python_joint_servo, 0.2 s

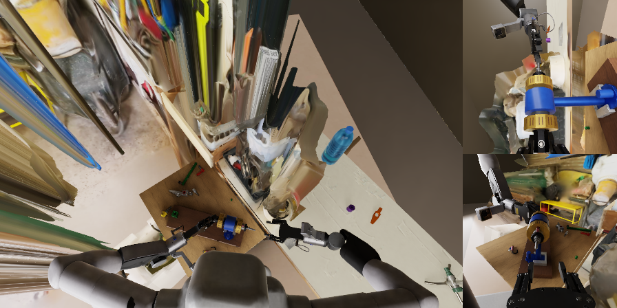R joints 39 76 -90 -97 57 -42 42, 292 -137 94, 17 97 -16, 99 -17 1, 42. L joints -45 68 110 -107 41 7 47, 318 87 99, 58 -81 -1, -1 1 -100, 24. Camera 37 12 1202, 47 2 -88, 5 -100 1
right.servo_j([0.686, 1.334, -1.570, -1.692, 0.997, -0.725, 0.734])
right.gripper.move(0.042)
left.servo_j([-0.782, 1.184, 1.920, -1.870, 0.723, 0.121, 0.826])
left.gripper.move(0.024)

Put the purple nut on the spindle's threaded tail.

right.servo_j([0.712, 1.363, -1.558, -1.687, 0.996, -0.682, 0.765])
left.gripper.move(0.000)
